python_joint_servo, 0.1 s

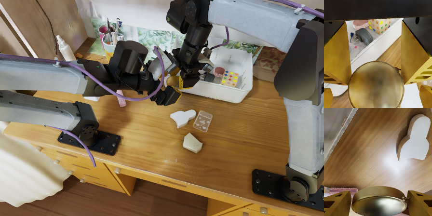R joints 54 125 118 -80 -16 105, 218 66 128, -19 20 -96, -77 -64 2, 54. L joints -46 51 19 3 3 2, 202 86 126, 56 -67 -48, -76 -64 0, 87. Camera -198 20 560, 56 13 -82, 25 -97 1
right.servo_j([0.944, 2.176, 2.054, -1.397, -0.275, 1.826])
right.gripper.move(0.054)
left.servo_j([-0.806, 0.884, 0.332, 0.048, 0.058, 0.028])
left.gripper.move(0.087)

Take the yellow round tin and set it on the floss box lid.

right.gripper.move(0.013)
left.gripper.move(0.084)
